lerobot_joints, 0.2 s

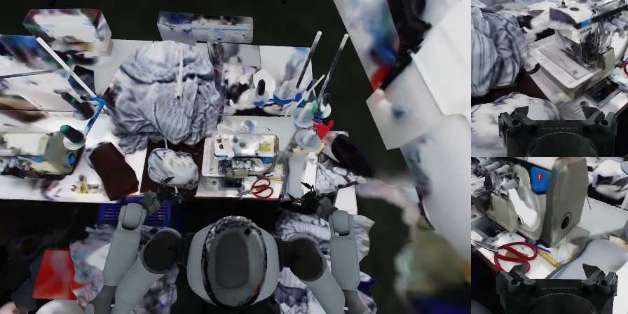R joints -118 54 63 124 19 -22 -47, 304 -296 137, 61 49 -62, 63 -77 2, 91. L joints 131 -56 -72 -135 -27 27 38, 295 276 175, 64 -44 -62, -58 -81 -3, 88. Camera 29 3 1348, 33 1 -94, 5 -100 1
{"right_j1.pos": -118.4, "right_j2.pos": 53.8, "right_j3.pos": 63.4, "right_j4.pos": 124.3, "right_j5.pos": 18.8, "right_j6.pos": -21.5, "right_j7.pos": -47.1, "right_grip.pos": 89, "left_j1.pos": 131.2, "left_j2.pos": -56.5, "left_j3.pos": -71.7, "left_j4.pos": -134.7, "left_j5.pos": -27.0, "left_j6.pos": 26.8, "left_j7.pos": 37.8, "left_grip.pos": 87}

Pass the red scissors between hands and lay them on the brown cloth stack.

{"right_j1.pos": -114.4, "right_j2.pos": 47.0, "right_j3.pos": 58.4, "right_j4.pos": 120.5, "right_j5.pos": 17.4, "right_j6.pos": -18.3, "right_j7.pos": -50.3, "right_grip.pos": 82, "left_j1.pos": 131.6, "left_j2.pos": -49.4, "left_j3.pos": -70.5, "left_j4.pos": -134.0, "left_j5.pos": -28.2, "left_j6.pos": 25.5, "left_j7.pos": 38.3, "left_grip.pos": 79}
